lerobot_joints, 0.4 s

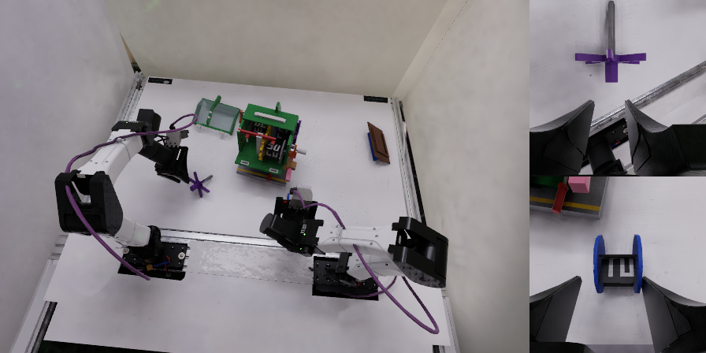R joints 74 70 28 -22 57 62, 180 -123 67, 87 1 -49, -1 -100 -4, 73. L joints 3 84 60 -60 28 12, 233 248 106, 12 -46 -88, -20 -88 43, 40. Camera -161 -50 922, 47 3 -88, 10 -99 2
{"right_j1.pos": 74.2, "right_j2.pos": 70.4, "right_j3.pos": 28.3, "right_j4.pos": -21.6, "right_j5.pos": 57.2, "right_j6.pos": 62.3, "right_grip.pos": 84, "left_j1.pos": 2.6, "left_j2.pos": 84.1, "left_j3.pos": 59.8, "left_j4.pos": -60.0, "left_j5.pos": 27.9, "left_j6.pos": 11.6, "left_grip.pos": 45}

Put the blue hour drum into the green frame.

{"right_j1.pos": 73.5, "right_j2.pos": 71.1, "right_j3.pos": 26.0, "right_j4.pos": -19.3, "right_j5.pos": 56.1, "right_j6.pos": 60.7, "right_grip.pos": 84, "left_j1.pos": 2.6, "left_j2.pos": 84.1, "left_j3.pos": 59.8, "left_j4.pos": -60.0, "left_j5.pos": 27.9, "left_j6.pos": 11.6, "left_grip.pos": 46}
